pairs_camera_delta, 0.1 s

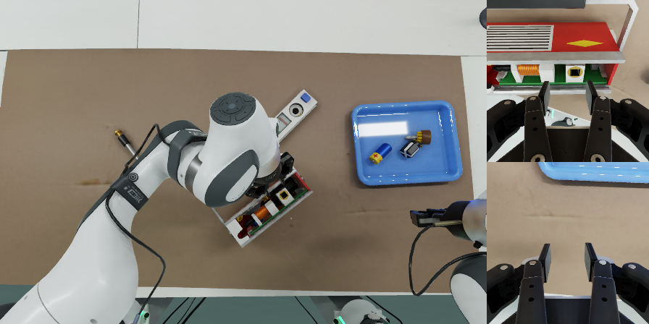R 433 127 634, 0 11 99, 100 -9 1, 38. L 80 64 680, 28 42 86, 79 -61 4, 46. Camera 867, 0 -11 -99

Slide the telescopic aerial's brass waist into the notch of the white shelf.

R: position x=+0 y=+0 z=+0 grip=+1 | L: position x=-46 y=-7 z=+17 rotation rx=+3.4 ry=-3.4 rz=+0.3 grip=-1
